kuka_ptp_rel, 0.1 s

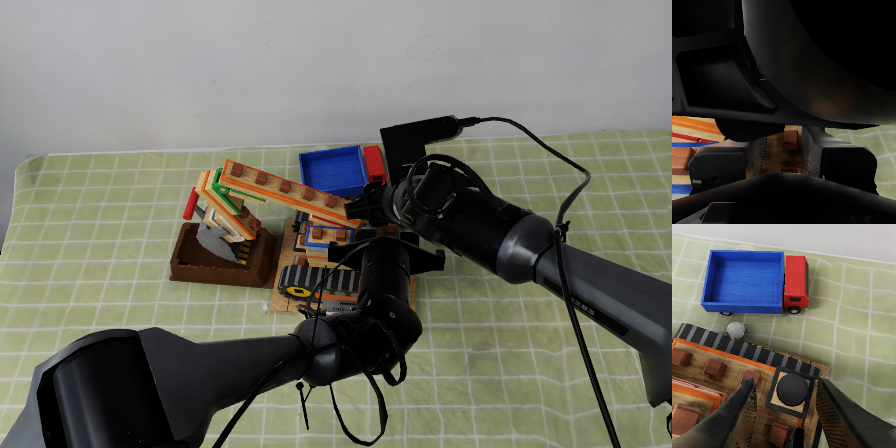R joints 39 103 -77 -30 37 52, 401 -45 168, 60 14 -79, 21 -98 -1, 37. L joints -59 114 -71 85 46 62, 372 -38 132, 87 -7 -49, -9 -100 -2, 28. Camera 13 -3 711, 54 5 -84, 1 -100 -5

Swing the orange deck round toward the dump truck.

R: PTP_REL {A1 -0.01, A2 -0.03, A3 -0.06, A4 0.06, A5 0.04, A6 -0.08}
R: GRIP(35.6)
L: GRIP(28.9)
